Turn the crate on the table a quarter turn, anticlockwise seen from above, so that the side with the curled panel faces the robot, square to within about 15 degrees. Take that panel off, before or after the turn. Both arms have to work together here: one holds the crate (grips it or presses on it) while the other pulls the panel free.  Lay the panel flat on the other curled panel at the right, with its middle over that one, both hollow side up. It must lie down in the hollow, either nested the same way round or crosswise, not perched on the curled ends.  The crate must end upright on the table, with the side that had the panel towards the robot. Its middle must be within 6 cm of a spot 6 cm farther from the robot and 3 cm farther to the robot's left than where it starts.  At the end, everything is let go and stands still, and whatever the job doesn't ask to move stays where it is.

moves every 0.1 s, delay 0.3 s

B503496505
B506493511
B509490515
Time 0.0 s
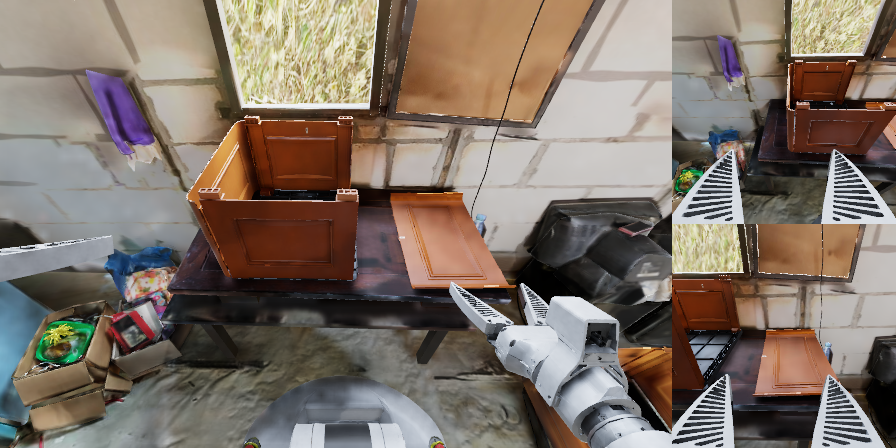C544 R571610323499540591600505499119e552556165 L419556297492561579600502509119e444516156 E500544

B512488519
B514486520
B515486520
B516485520
B516485519
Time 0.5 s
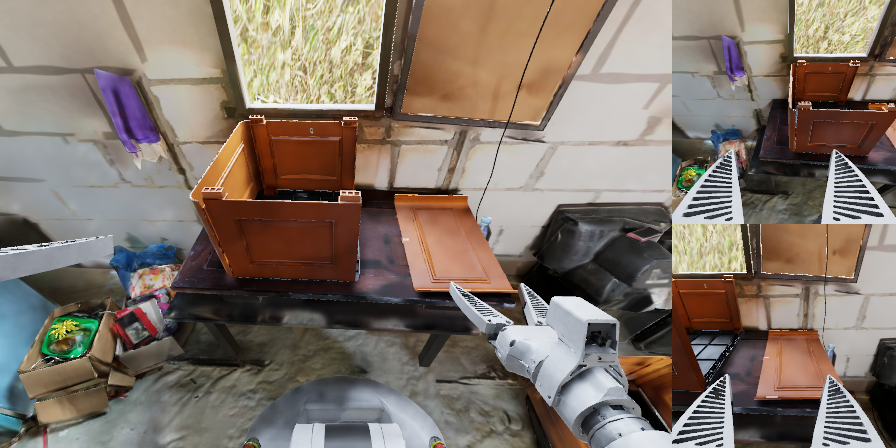C544 R573610325499540591600505499119e554556166 L421556298491561579599501510119e446516157 E500544

B516485519
B515485519
B515485520
B515486520
B515486520
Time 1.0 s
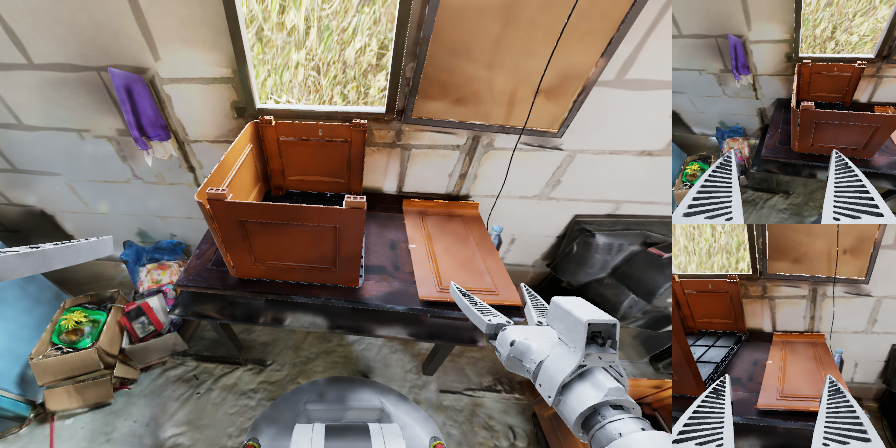C544 R571609323499540591600505498119e551554164 L419555297492561579600501509119e443515156 E500544

B515486520
B515485520
B515485520
B515485520
B515485520
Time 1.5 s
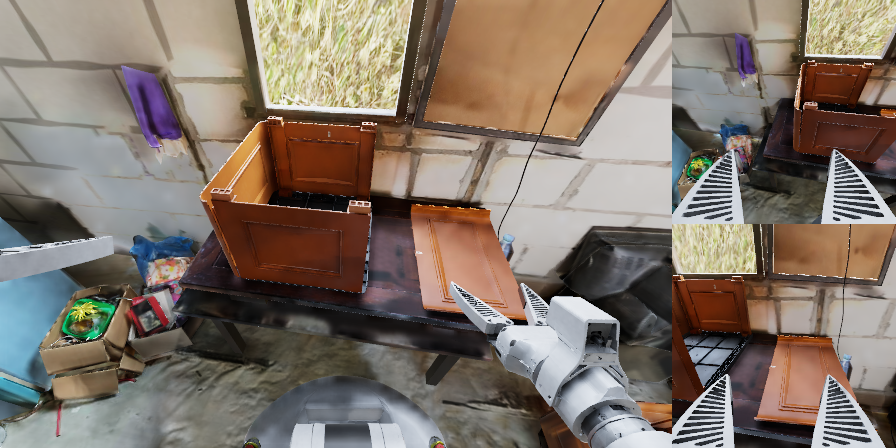C544 R571610323500540591600505498119e550556164 L418556298492561579600501509119e442516157 E500544

B515485519
B515485519
B515485519
B515485520
B515485520
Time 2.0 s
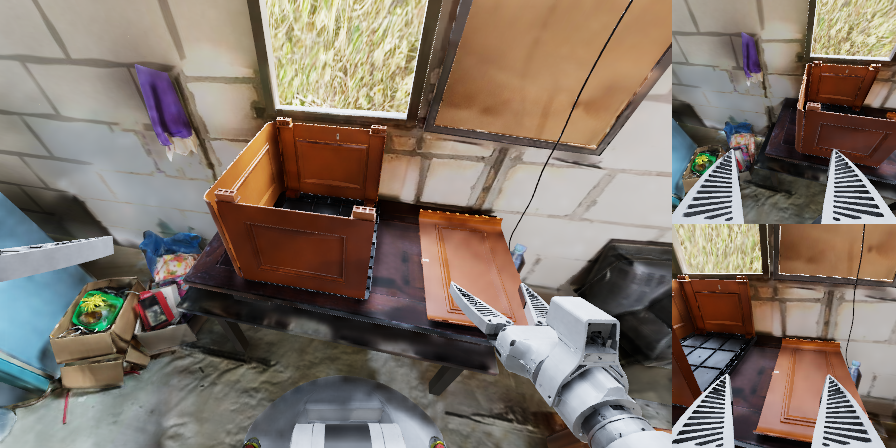C544 R570608322499540591600505498119e550554163 L418555297492561579600501509119e442515155 E500544

B515485520
B512488514
B509492508
B506495504
hold
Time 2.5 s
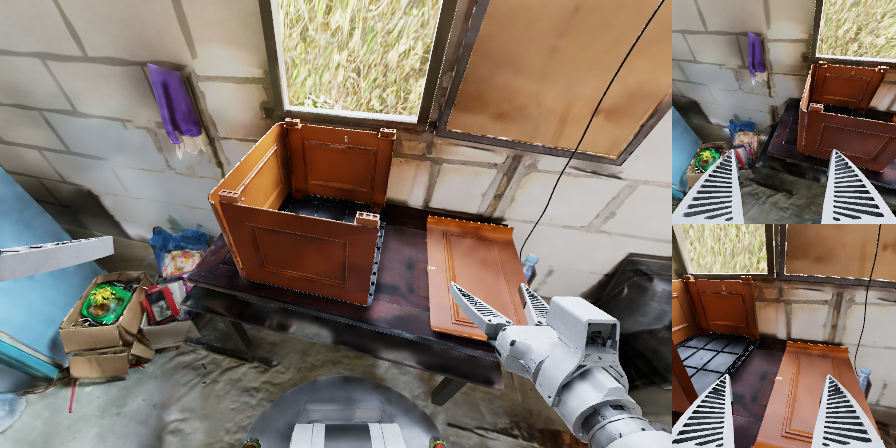C544 R570608323499540591600505499119e549554164 L418555297492561579600501509119e441515156 E500544

hold
hold
hold
R495486519502493501500
R490471537505487502500
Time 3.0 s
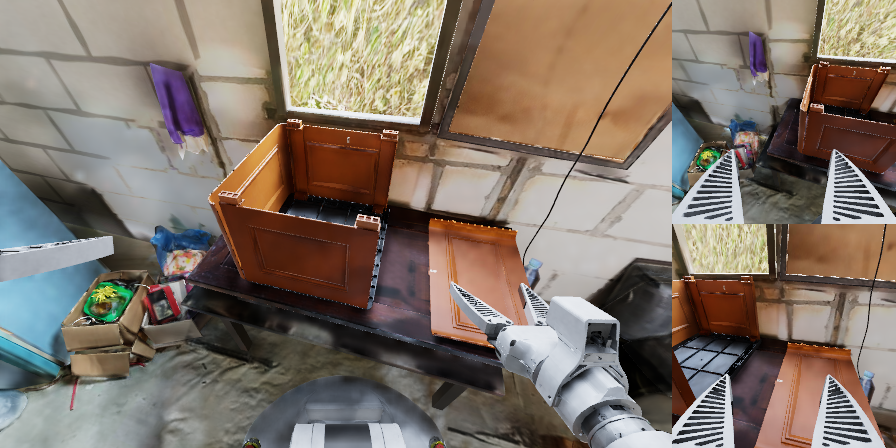C544 R570608322500540591600505498119e551559166 L418555297492561579600501508119e441515156 E500544

R481461547506483502495
R476460546506481502495
R469461543506480502493
R467464541505481502500
R470470533503483500494
R473474527502485499500e543523560
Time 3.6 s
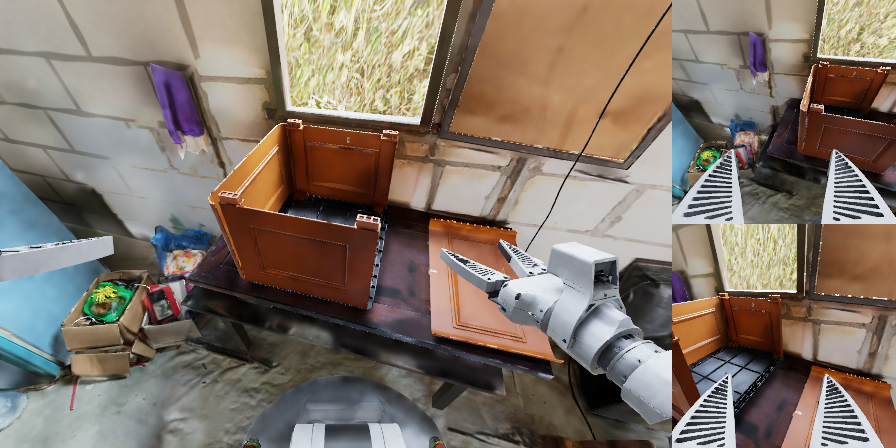C544 R563595338475535590597508524113e564580181 L418555297492561579600501508119e441515156 E500544

R474478523502487500500e538513554
R475481521502487499500
R471483518501486499500
R471483517501487499500
R471483516501487498493
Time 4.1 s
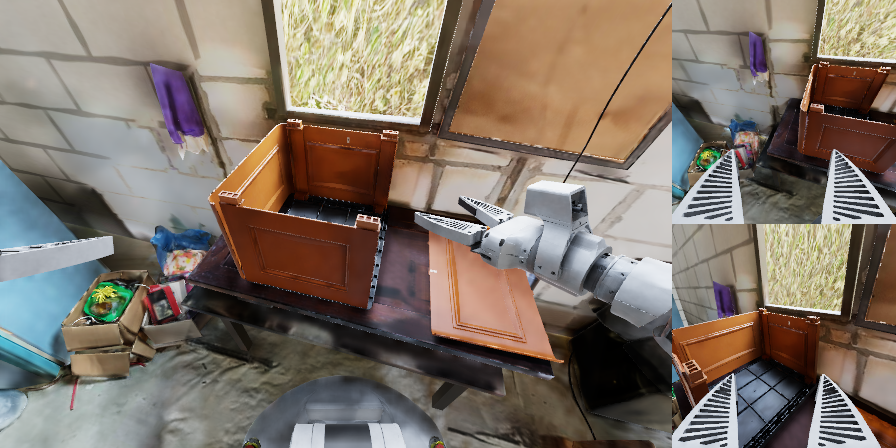C544 R548583351450531581586509549106e584596211 L418555297492561579600501508119e441515156 E500544

R470483515500487498493
R471483515500487498500
R470484515500488497500
R469485514500488497500e521482548
R469484512501487497500e521478547
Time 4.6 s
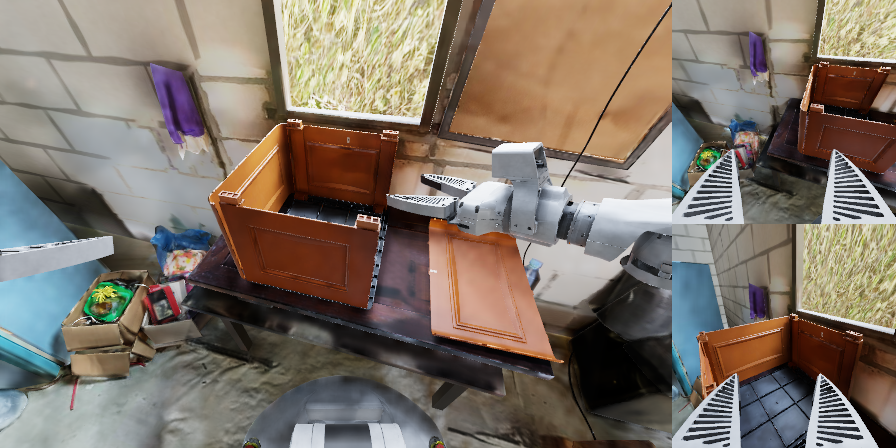C544 R530576359431532565571508570099e596595238 L418555297492561579600501508119e441515156 E500544

R472485514501489496492
R469485511501488496492
R469485511500488496500
R485486510501494497500
R484486509501494497500e506479529
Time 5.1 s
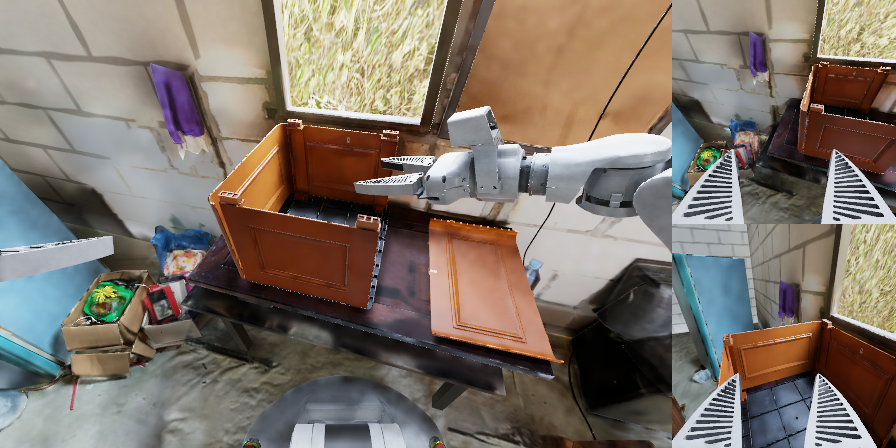C544 R512572363420537547553507585090e603587261 L418555297492561579600501508119e441515156 E500544

R471492504499490495500e504474537
R471486511501490494500
R484485509502494497500
R484487509502495496492
R471493504500491494492
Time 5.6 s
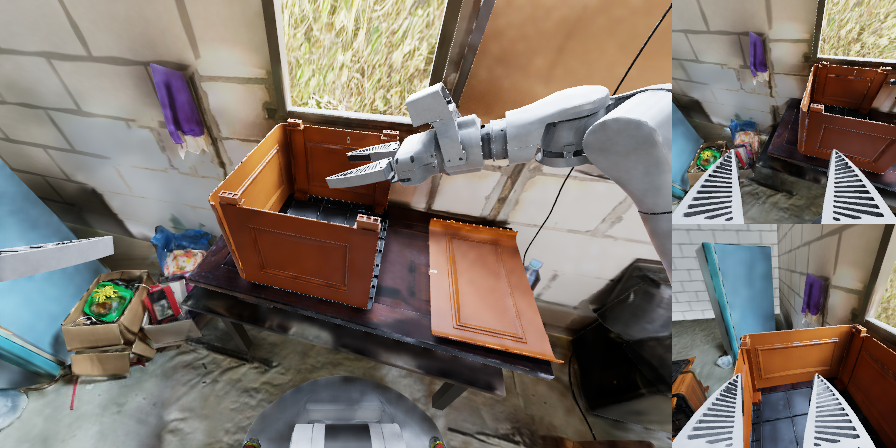C544 R497570364416544531537506593090e603577279 L418555297492561579600501508119e441515156 E500544

R468488506501490493500
R468486507502490492496
R466488505501490491500
R469487505501492492500
R469488503501493490495e475459533
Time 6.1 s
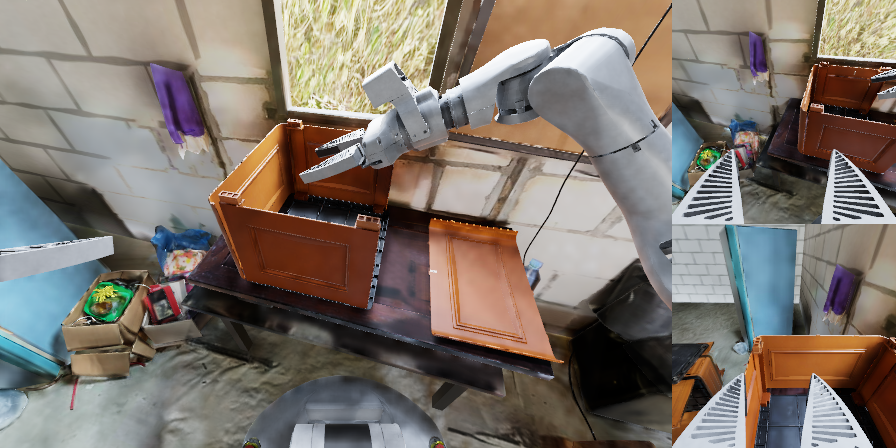C544 R484573366417553517522503597081e596569298 L419559298492561579600501509119e443519157 E500544

R467493500501492487495e470453533
R475489501502494491500
R476491500502496489495
R474501495500495483495
R475499492500497481494
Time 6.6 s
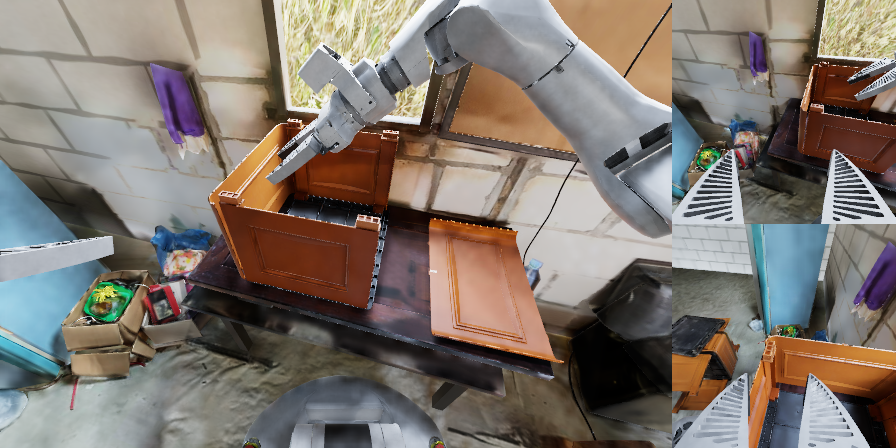C544 R468572365426567506508501600074e582551313 L419559298492561579600501509119e443519157 E500544

R480497493501499482500
R487501491501501481495e457450504
R493503491500503481500e457450499
R499501491500506482495
R502503490500507482500
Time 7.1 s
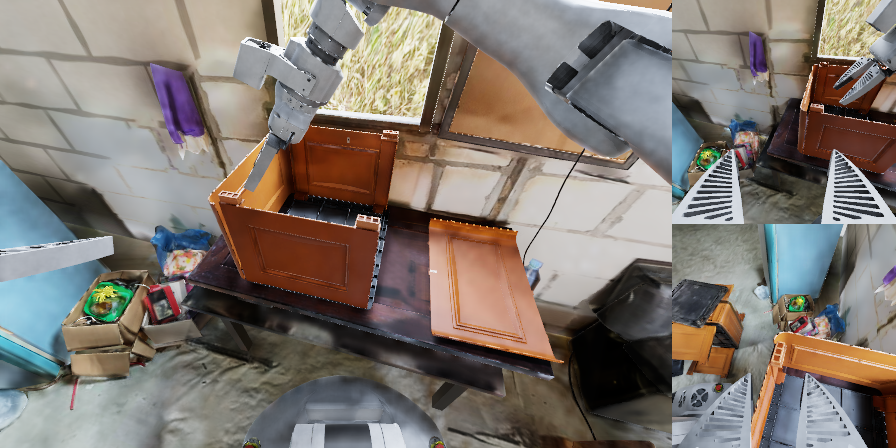C544 R459579360452588501505502600064e561531319 L419559298492561579600501509119e443519157 E500544

R506504490499507484495
R507499496501507487500
R506499496501506490500
R505498498501505492500
R506499498500504494500
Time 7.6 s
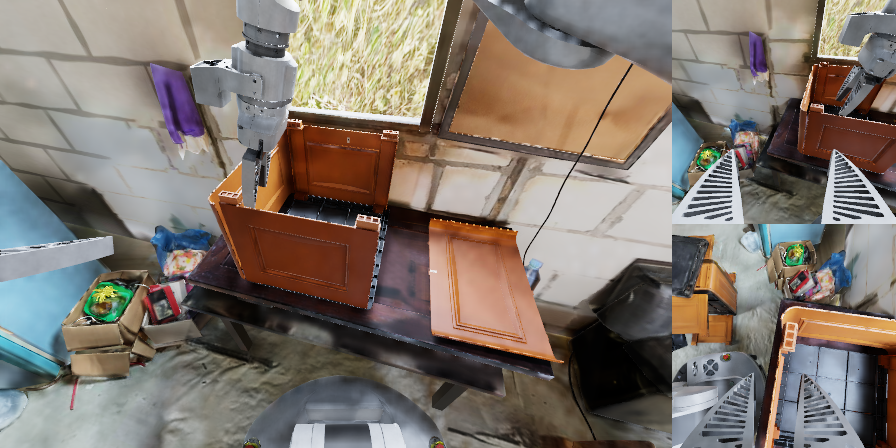C544 R462584354481598501517503598056e543512315 L419559298492561579600501509119e443519157 E500544

R504499497500503495500
R504500497499503496500
R503500497499503497500
R503500499500503497500e490490492
R504500498500503496500e489490491
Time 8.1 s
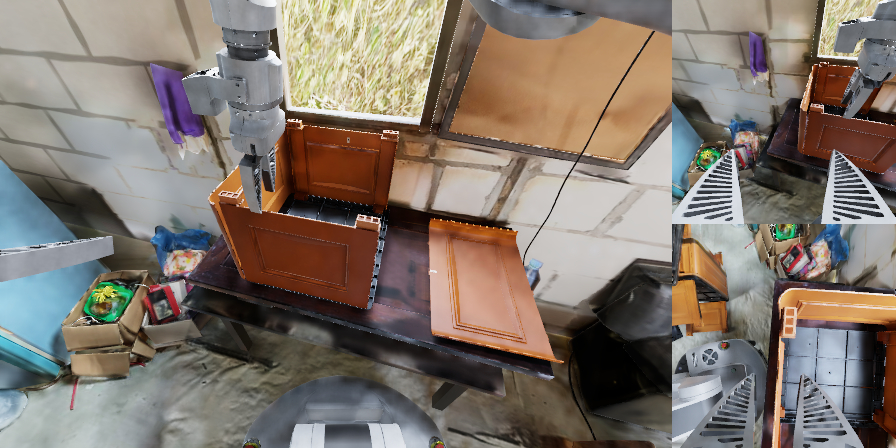C544 R464586353491600501524501597056e534506311 L419559298492561579600501509119e443519157 E500544

R501496502502501497500
R499497499
hold
R500498501
R500498501
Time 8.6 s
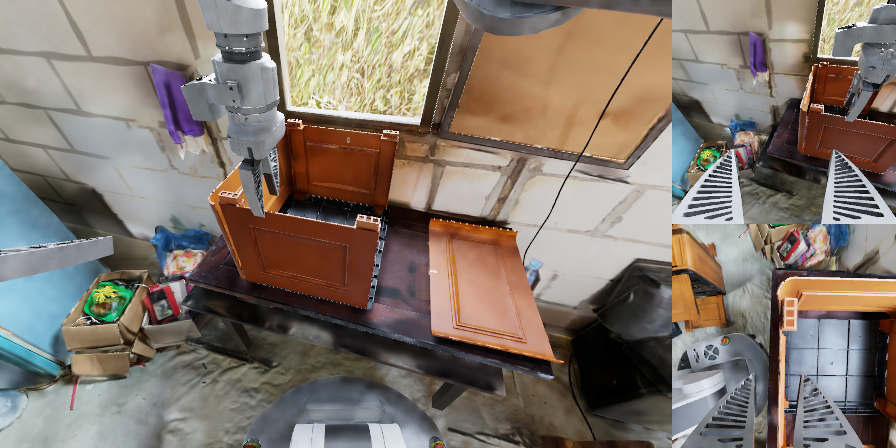C544 R466587352496600501527500596056e530504308 L419559298492561579600501509119e443519157 E500544

R501498501
R501498502
R500498501
R500498501
R500498501
R500498501
R500498501
R500498501
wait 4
R501515500499501500491
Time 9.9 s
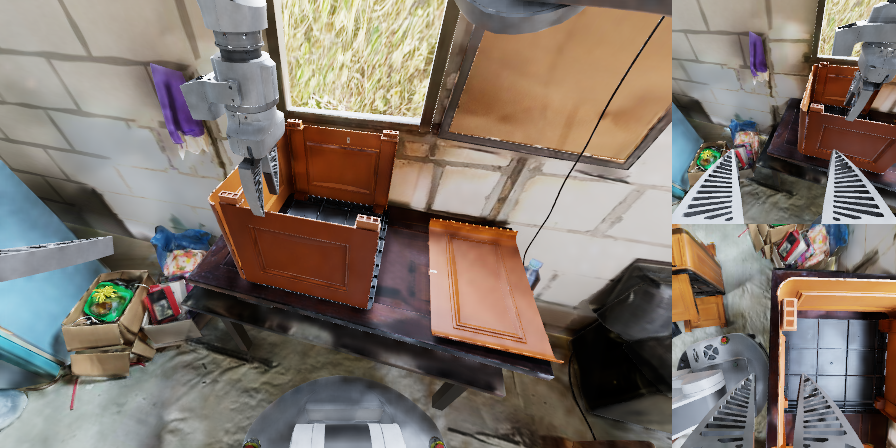C544 R466586352496600501527500596056e530505308 L419559298492561579600501509119e443519157 E500544

R502530499499501500491
R503534497
R504532497499500500490
R502529498499500500490
R502526498
R500517497e501501501
R501514497499501500490e501497500
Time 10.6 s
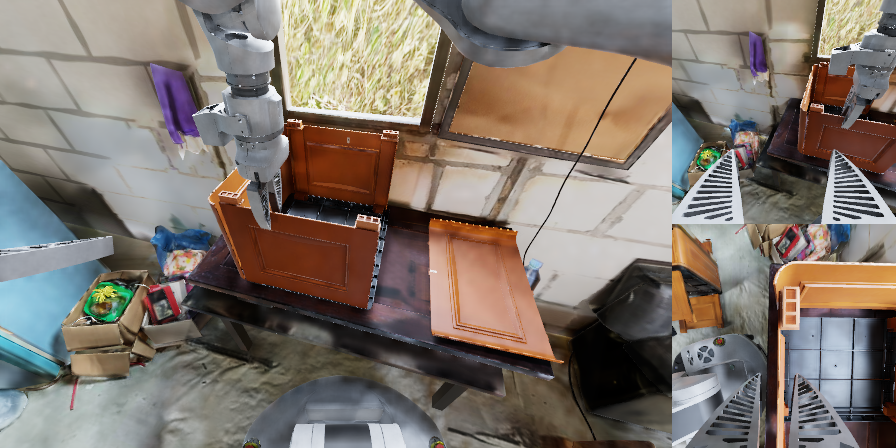C544 R466599352496600501528500596036e532510310 L419559298492561579600501509119e443519157 E500544

R498509504502500500490
R499510503501499500495
R499511500
R500510499
R501509499e500497500
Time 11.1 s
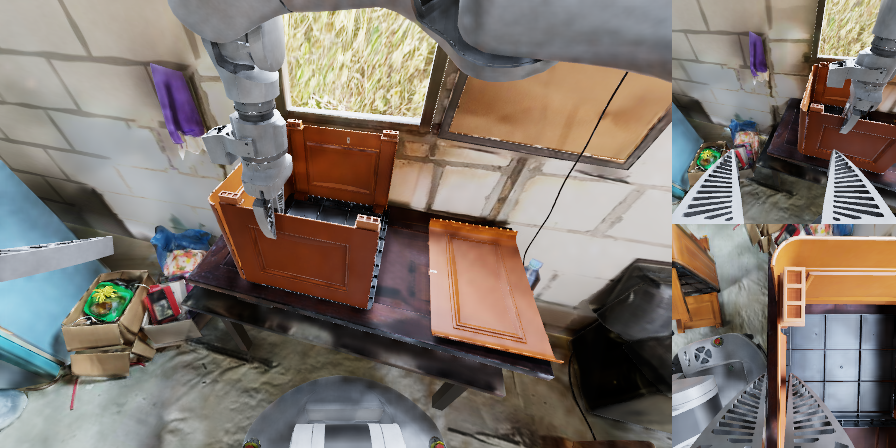C544 R467606352496600501529500596026e532512311 L419559298492561579600501509119e443519157 E500544

R500508499e500496499
R498503503
R499504502
R499505501
R499504500500500500474
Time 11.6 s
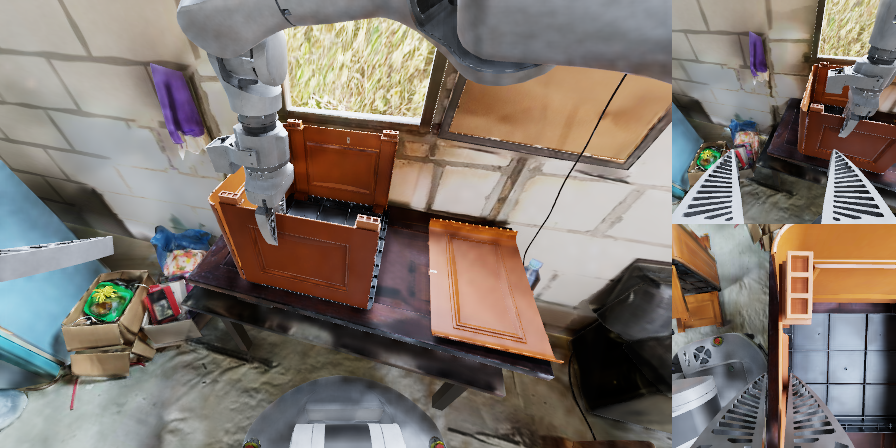C544 R467610351496600500528501596026e533513311 L419559298492561579600501509119e443519157 E500544

R500503499500500500474
R499502499499500500492
R500502499499500500492
R500502499500500500492e500497500
R500502499
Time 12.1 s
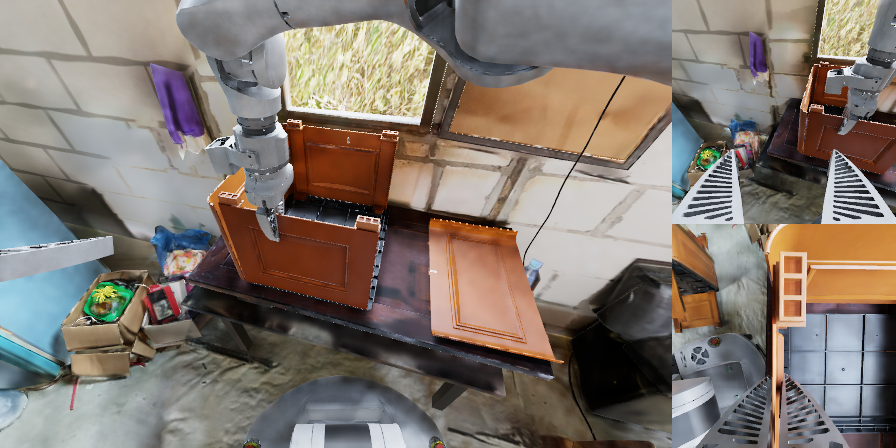C544 R467610352497600501529500596008e532513311 L419559298492561579600501509119e443519157 E500544

R500502499
R500502499
R500502499
R500502499
R500502499
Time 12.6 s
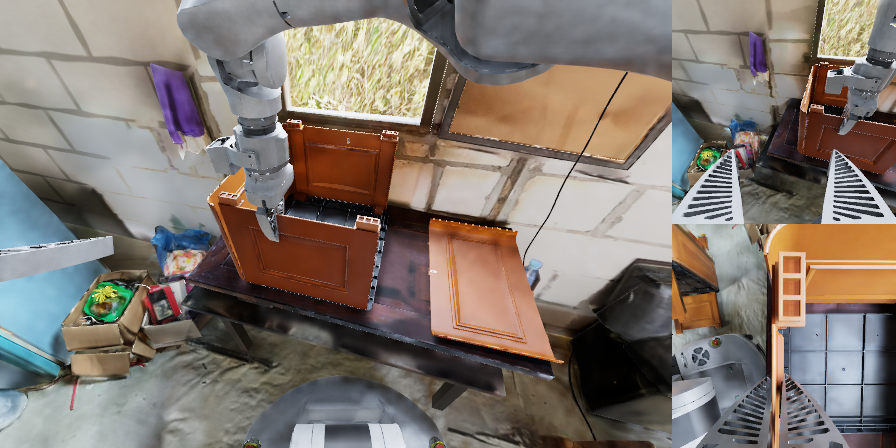C544 R466606351496600501529500596008e531508309 L418555297492561579600501508119e439517156 E500544

R500502499
R500502499
R500502499
R500502499
R500502499
R500502499
R500502499
R500496499 L503500506502503499500
R500490499501499500492 L506500511505507498500
R500489500502500499492 L507498511505507498500e475530503
R500487502503500499492 L507497511506507499500
R502484507504500499492 L506498513506507499500
R502485508504500499492 L507497511505506498500
R505491503503498499492e506482498 L507497511505507498500
R506495498503496500492e511479499 L508498512505508497500
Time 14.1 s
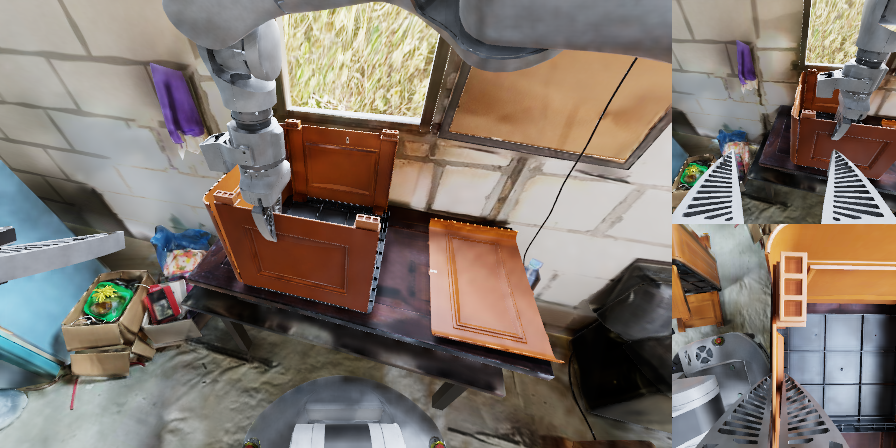C544 R466606350497600501528499596008e533508310 L421560304503554584600498497119e431532159 E500544

R505495498503494500492 L508496513506508497500
R506495503503495500492 L507496512506508497500
R507496500503494500492 L508497512505508497500
R508496498503493500492 L508497513505508497500e487513510
R507495497502493501492 L508497513505508497500e488508509
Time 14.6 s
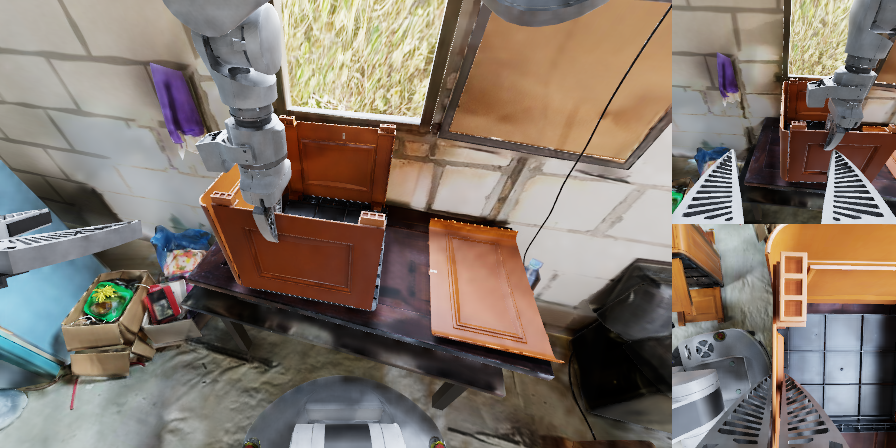C544 R468605345498600502522499597008e536502310 L424560310517547587599494484119e422545164 E500544

R507496496502494501492e513481497 L508496513505508496500
R504496503503496501492e506484495 L504495508503505498500
R505495504503496500491 L504494509503504498493
R506495501503494500492 L507497512503506497493
R509496497502493500491 L508496513504508496500
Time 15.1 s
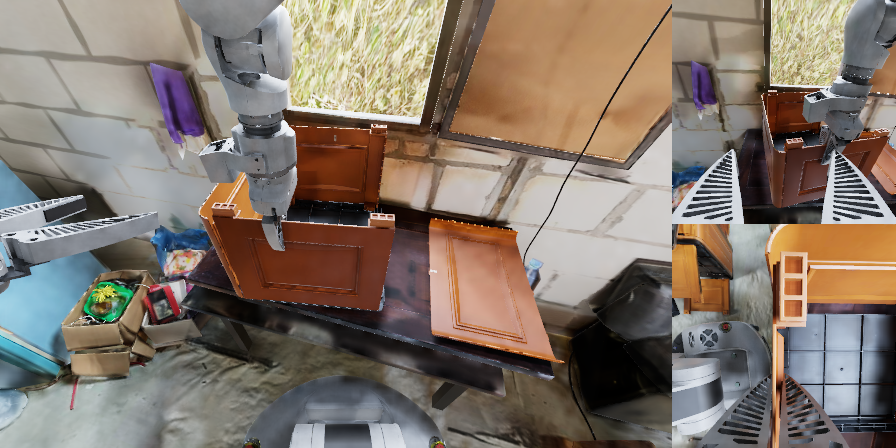C544 R472605340497600501513499599009e542497310 L427561316530540587595491472119e415553170 E500544

R508496498502492501491 L507496513504508496500
R504496501502494501491 L504495510503506498500e488499508
R504496502503495501491 L505496510503506498500e487496509
R506496501503494500491 L507499511502507497500
R506495501503493500491 L507498512502507496500
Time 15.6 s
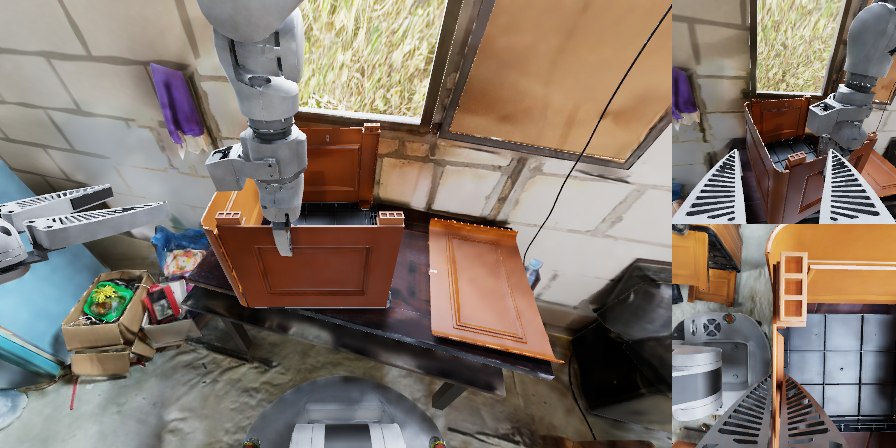C544 R476605336497600501502499600009e548492310 L430560322542534584591487460112e407556177 E500544

R506495501502493501492 L507497513502507497500
R504496501502494501491 L506497511502506498500
R505496502502494501492 L506497511502507498495
R507497503503493501491 L507497512501507497495
R508497503502492501491 L507497513501507497500
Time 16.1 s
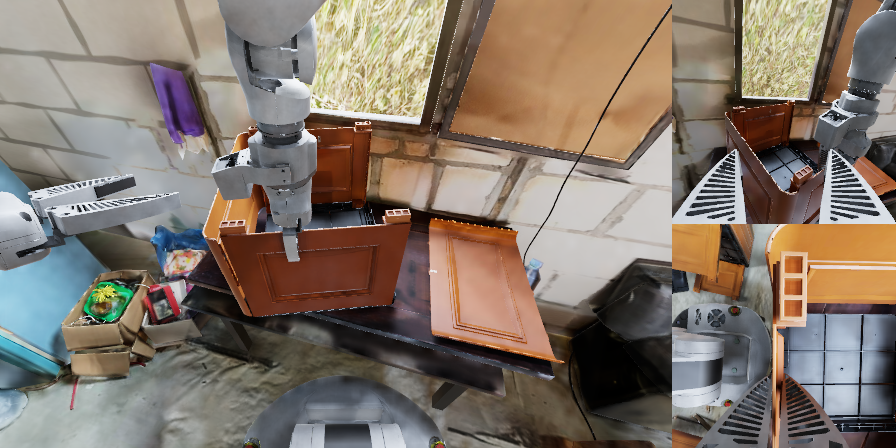C544 R480605332497600501492499600009e552489309 L434561328554529579584483449112e399555184 E500544

R509497503502492501491 L508498513501507498500
R508496503502493501491 L507497513501507498500
R507496504502493501492 L508497513500507498500
R508497505503493500492 L507498513500507498500
R508497505503493501492 L508498513500507499500
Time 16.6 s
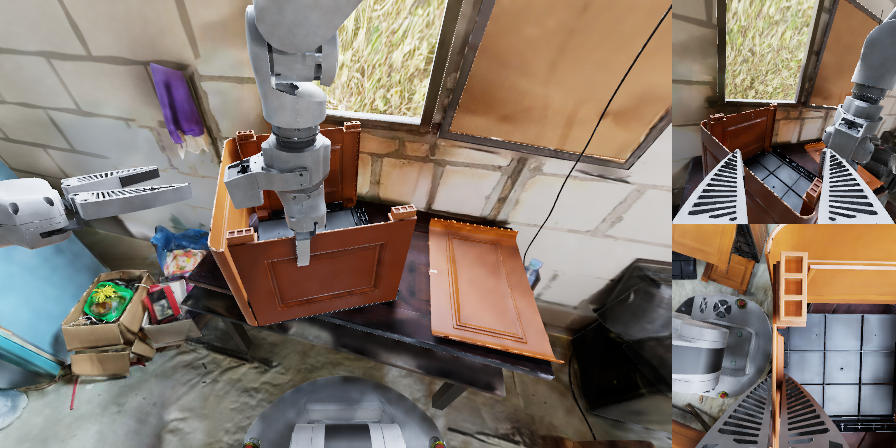C544 R484605330496600500480499598009e558487309 L437562334565526572576479439106e391554194 E500544

R508497505502493501491 L507498513500507499500
R507496505502493501491 L508498513500507499500
R505496506502494501492 L506498510500505500500
R505496507502494501491 L506498510499505500491
R507497508502493501492 L507499511498506500491
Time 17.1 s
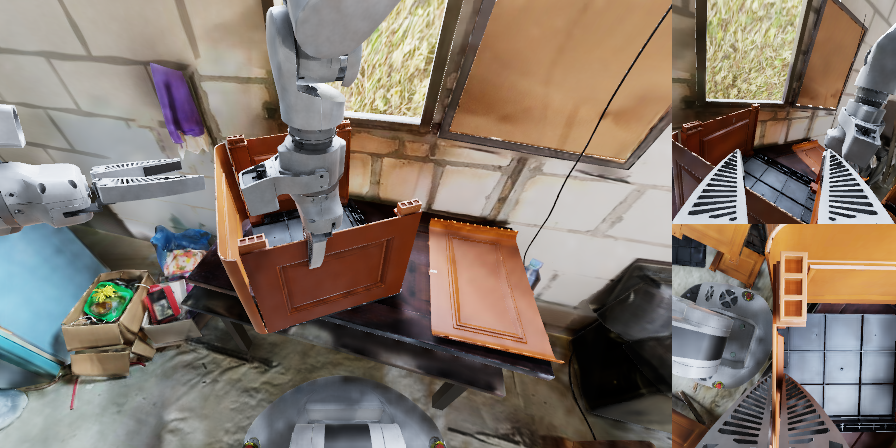C544 R490605329496600500469498595009e564485308 L441563341574525563567475430106e384550207 E500544

R507497509502493501491 L509498512498507501500
R507497508502493501491 L509498512499507501500
R507497508502492501492e514503500 L509498513499506501500
R506496508502493501491e513503500 L508497511499505501500
R505498508501494501492 L508497510498505502495
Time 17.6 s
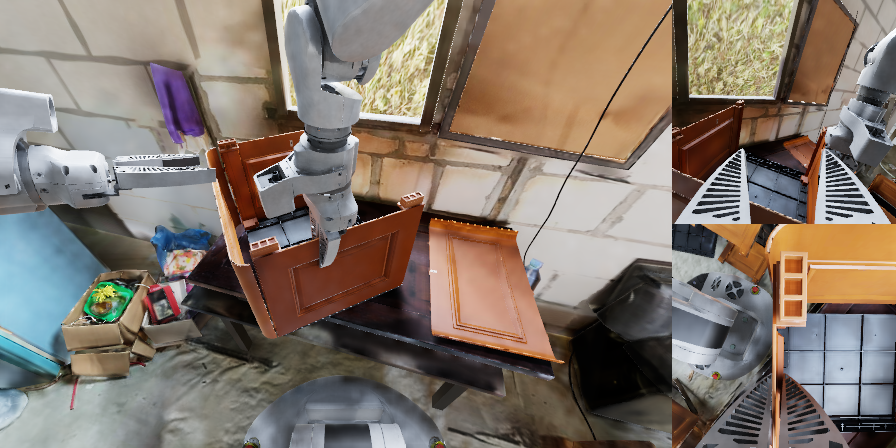C544 R494605330496600500460498592009e568484308 L445564346579528555561473426097e380544218 E500544

R507499509501493501492 L509499511497505503495
R508499511501493501491 L510499511497506504500
R507497511502493501492 L510499511498506504500
R507497511502493501491 L510499512498505504500
R504497510502494501492 L507498508498504503500
